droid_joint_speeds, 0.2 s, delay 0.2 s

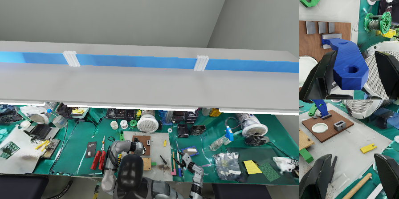R joints 16 -58 -30 1 46 1 73, 220 -266 153, 60 71 -37, 77 -64 0, 52. L joints -125 20 -114 -1 55 -63 -56, 317 55 115, 67 27 -69, 71 4 71, 49. Camera -48 -66 1090, 64 3 -76, 7 -100 2

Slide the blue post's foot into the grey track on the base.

[0.00, 0.00, 0.00, 0.00, 0.00, 0.00, 0.00, 0.36, -0.20, 0.02, 0.05, -0.13, -0.28, -0.03, -0.13, 0.20]
